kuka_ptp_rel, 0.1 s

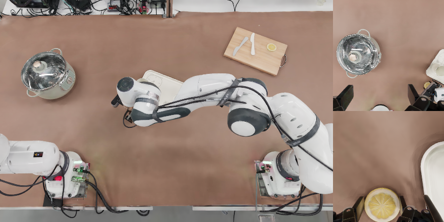R joints 55 60 20 -66 -20 124 21, 270 183 9, -3 0 -100, 84 -54 -3, 59. L joints 1 -1 -5 -84 2 81 -9, 525 505 513, -5 4 -100, 9 -99 -4, 85. Camera -87 11 1048, 35 1 -94, 0 -100 -1

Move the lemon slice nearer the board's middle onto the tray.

R: PTP_REL {A1 -0.02, A2 -0.05, A3 -0.05, A4 -0.07, A5 0.21, A6 0.15, A7 -0.19}
R: GRIP(19.5)
